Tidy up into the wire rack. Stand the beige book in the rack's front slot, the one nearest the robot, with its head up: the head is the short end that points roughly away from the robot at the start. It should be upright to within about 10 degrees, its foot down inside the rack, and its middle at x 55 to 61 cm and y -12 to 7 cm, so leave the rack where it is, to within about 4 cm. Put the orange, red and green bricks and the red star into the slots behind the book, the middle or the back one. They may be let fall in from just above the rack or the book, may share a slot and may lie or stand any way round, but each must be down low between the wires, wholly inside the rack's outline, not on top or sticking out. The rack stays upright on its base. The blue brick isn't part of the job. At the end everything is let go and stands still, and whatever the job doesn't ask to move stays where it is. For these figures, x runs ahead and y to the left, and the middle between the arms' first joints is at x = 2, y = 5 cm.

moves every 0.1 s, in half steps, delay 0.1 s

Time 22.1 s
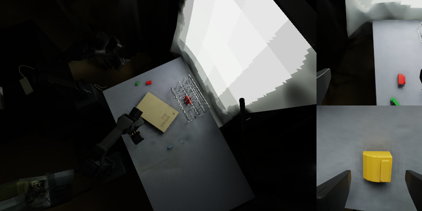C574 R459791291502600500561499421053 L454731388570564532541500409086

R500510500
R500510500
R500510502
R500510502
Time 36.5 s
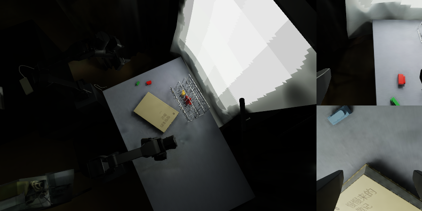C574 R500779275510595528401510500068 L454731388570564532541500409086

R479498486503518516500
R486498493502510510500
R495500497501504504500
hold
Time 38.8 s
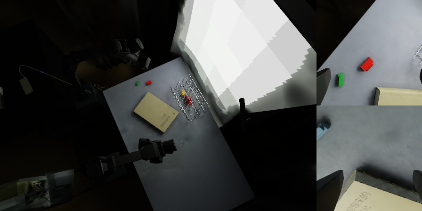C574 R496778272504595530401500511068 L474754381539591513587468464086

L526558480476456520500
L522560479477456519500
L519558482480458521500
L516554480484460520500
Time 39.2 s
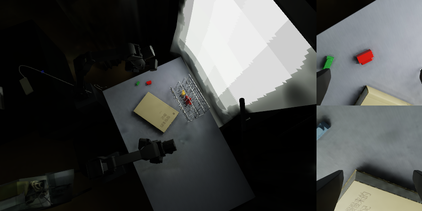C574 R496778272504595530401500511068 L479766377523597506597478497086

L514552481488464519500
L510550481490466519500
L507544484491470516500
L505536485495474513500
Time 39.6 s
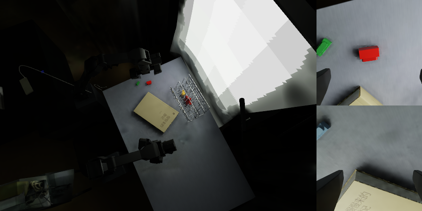C574 R496778272504595530401500511068 L482776374508600502597492523086

L504530489496480511500
L502520491498486509500
L501512496499492504500
L502504498
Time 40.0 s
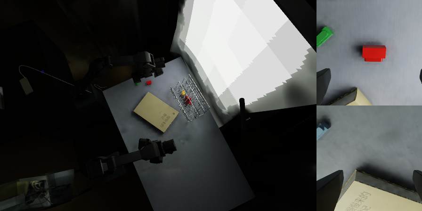C574 R496778272504595530401500511068 L482781372501600500594499535086

hold
hold
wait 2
L500510500500500500490
L500520500500502500490
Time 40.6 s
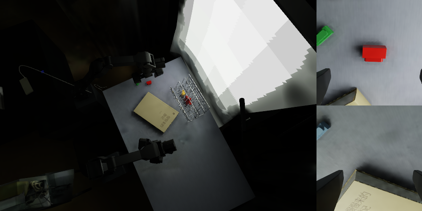C574 R496778272504595530401500511068 L482782372501600500593499536082

L500524500500504500488
L500526502500504500493
L500516500500502500495
L500514502500502500496
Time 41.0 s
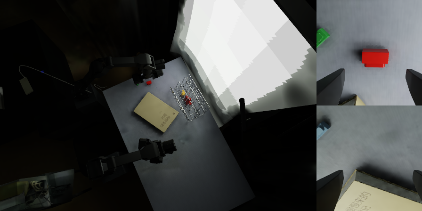C574 R496778272504595530401500511068 L482786372501600500594499534063

L500516502500502500491
L500516502
L500516500
L500514500500500500494
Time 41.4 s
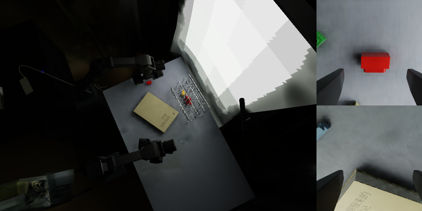C574 R496778272504595530401500511068 L482789372501600500594499533058

L500512500
L502512500
L500512500
L498510502
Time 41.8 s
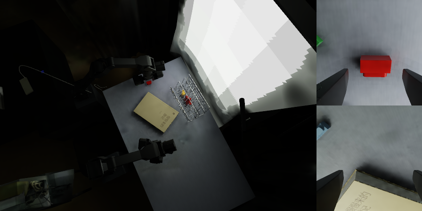C574 R496778272504595530401500511068 L482791372501600500594499533052

L500510500
L500510500
L500512498
L500508500
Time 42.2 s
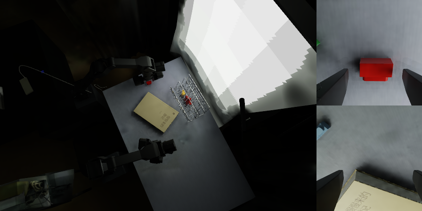C574 R496778272504595530401500511068 L482793372501600500594499533052

L498508500
L500508500
L500510500
L500512502
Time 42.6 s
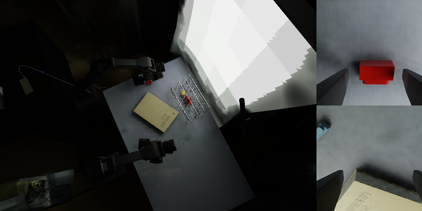C574 R496778272504595530401500511068 L482795372501600500594499533052

L500512500
L500508500
hold
hold
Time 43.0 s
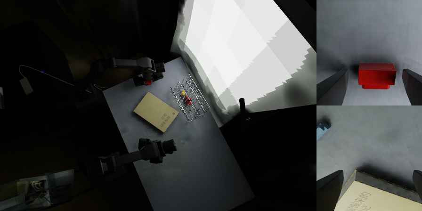C574 R496778272504595530401500511068 L482796372501600500594499533052

hold
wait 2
L500500500500500500460
L502500500500500500460
L502500500500500500462
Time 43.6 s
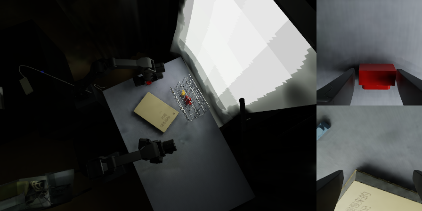C574 R496778272504595530401500511068 L482796372501600500594499533033

L500500500500500500473
L500500500500500500474
L500502498500500500474
L502478498502504498490
L503454495503508497490
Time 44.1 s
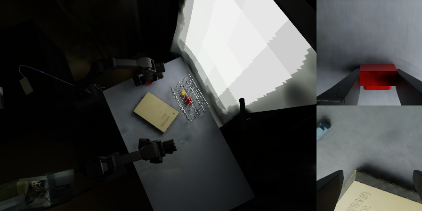C574 R496778272504595530401500511068 L483796372501600500594499533028

L514446491508518490490
L521450485511528485490
L527464482512532481490
L526470480512534481490
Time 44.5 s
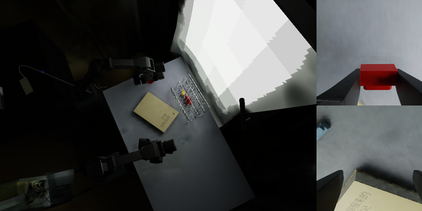C574 R496778272504595529401500511068 L485787369508600505598491519028

L526476480513532483490
L526476480515532483490
L528476480515532483490
L527476482517532482490
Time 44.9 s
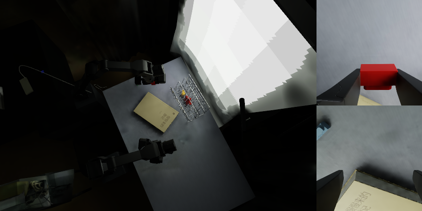C574 R496778272504595529401500511068 L491782365522597510597478495028

L526476480517532482490
L528474480519532482490
L530472477519530482490
L528472478519530482490
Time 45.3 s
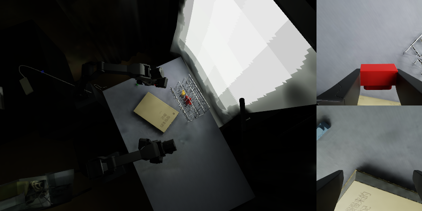C574 R496778272504595529401500511068 L496777361537592514590468470028

L528472478521528481490
L530472479521528481490
L530472479523528481490
L530470477523528481490
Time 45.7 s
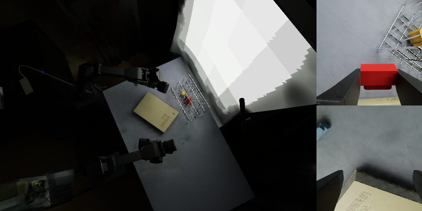C574 R496778272504595529401500511068 L502772357552584517577463448028

L531470475524526480490
L531470475524526480490
L532470477524524480490
L530470477527522482490
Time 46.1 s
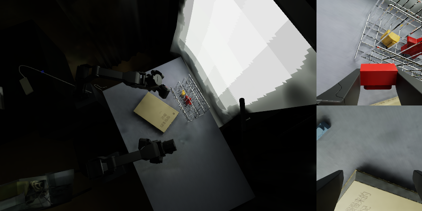C574 R496778272504595529401500511068 L508767352566573519561464429028

L531468475526522480490
L532466477526520480490
L533468474528520480490
L531466475530518479490
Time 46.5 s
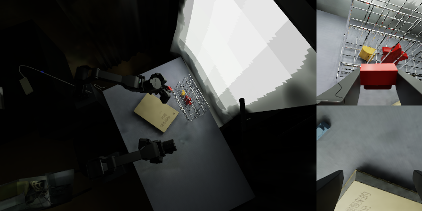C574 R496778272504595529401500511068 L515761348578560520544471415028

L533468473530516479490
L533468474530514479490
L533468473530514479490
L533464474530512479490
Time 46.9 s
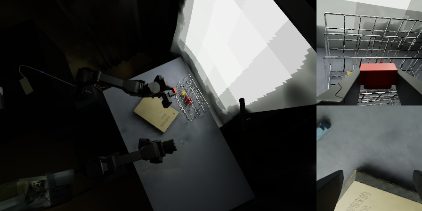C574 R496778272504595529401500511068 L522755342588543521530485406028

L533466474528510480490
L531468475526508480490
L517482486516504488490
L505490497505500497490
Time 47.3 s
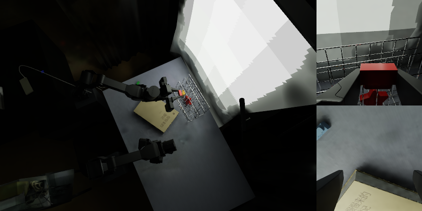C574 R496778272504595529401500511068 L528749337594527520521500402028

hold
hold
hold
hold
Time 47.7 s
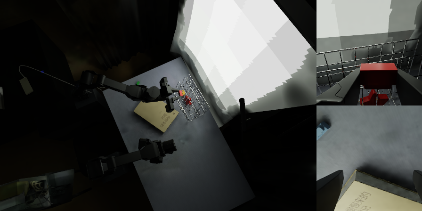C574 R496778272504595529401500511068 L529749337594527521522501402028

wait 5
L507508503500500498490
L513516505501498496490
L517518511
L515520511502498498490
L514518509501498496490
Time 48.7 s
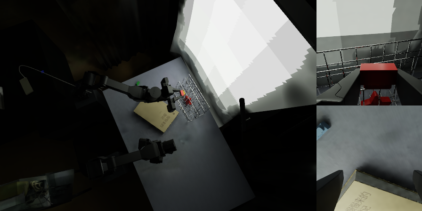C574 R496778272504595529401500511068 L531752339594525522523500403028

L516518507
L516516507502496498490
L515518511501496496490
L515516511
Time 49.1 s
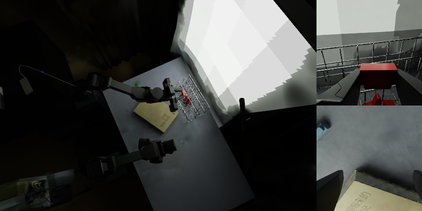C574 R496778272504595529401500511068 L534756340594522524525500403028

L514518509501498496490
L509510506
L508510507
L509510506500498498490
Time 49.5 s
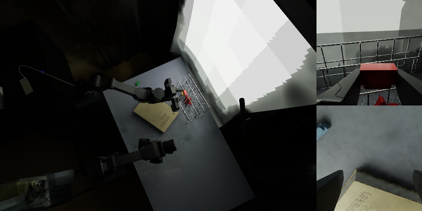C574 R496778272504595529401500511068 L536759342595520526526500403028

L509512506
L509510504
L509508504502500498490
L511506506
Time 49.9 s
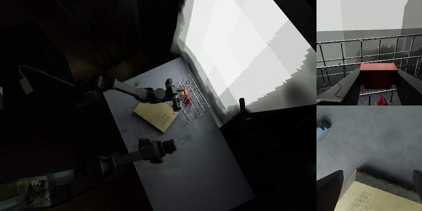C574 R496778272504595530401500511069 L538761343594519527527500404028

L509506504
L507504505
L507502503
L509502504500498500490
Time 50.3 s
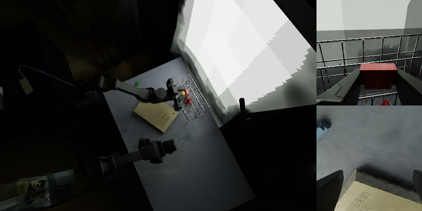C574 R496778272504595530401500511069 L540762344595518527528500404028

L507504505
L507504503
L505502503
L507502503
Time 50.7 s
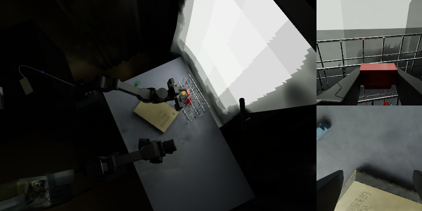C574 R496778272504595529401500511069 L541763344594518528528500404028

L507502505
L508504507
L507502505
L509502502
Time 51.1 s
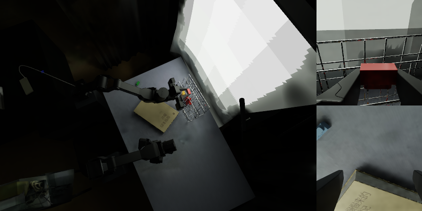C574 R496778272504595529401500511069 L543763345594518528528500404028

L507502503
L503502503
hold
hold
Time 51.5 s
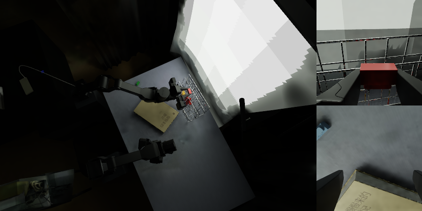C574 R496778272504595530401500511069 L543764346594518528529500404028

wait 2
L502502498502500500520
L500500500502500500520
L500498500500500498519
hold
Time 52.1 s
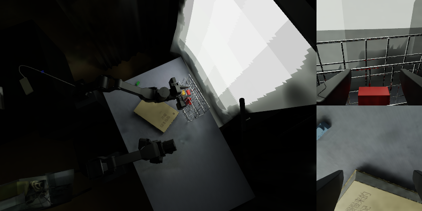C574 R496778272504595530401500511069 L544764346594518528528501404047

hold
hold
hold
hold
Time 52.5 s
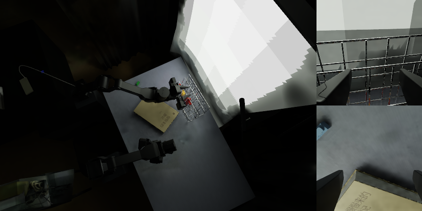C574 R496778272504595530401500511069 L544764346594518528528500404046

L484486493500502500500
L469476490
L450458484500504500500
L436446479500506500500
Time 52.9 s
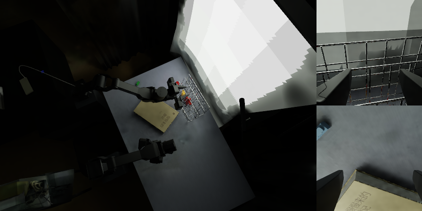C574 R496778272504595530401500511069 L539761345595518527527500404046

L430444478500508500500
L430444478500508502500
L443454483
L456462487500504500500
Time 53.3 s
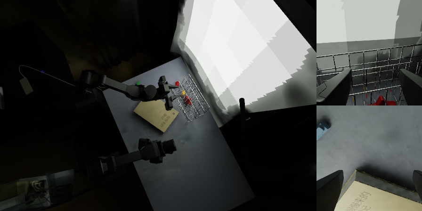C574 R496778272504595530401500511069 L526749341596518522523500403046

L476484493
L491498498
hold
hold
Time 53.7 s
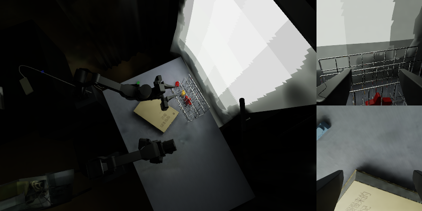C574 R496778272504595530401500511069 L522745339596518521521500402046

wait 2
L500504502
L500512508504500507500
L497524517509502514500
L497532523513502522500
L492542530516504529500
L488550537520504535500
